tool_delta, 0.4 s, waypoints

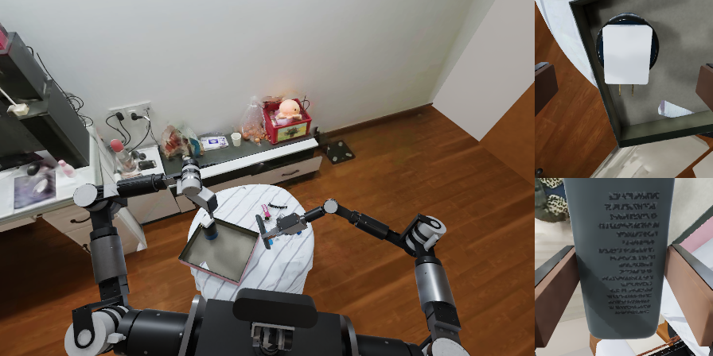R 25 998 478, -85 48 -23, 41 86 30, 43. L -240 957 571, 0 100 0, 82 0 -57, 73. Camera 1165, 2 78 62, 100 -3 0

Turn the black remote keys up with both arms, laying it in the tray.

R540470415541536520457 L500500500500500500501
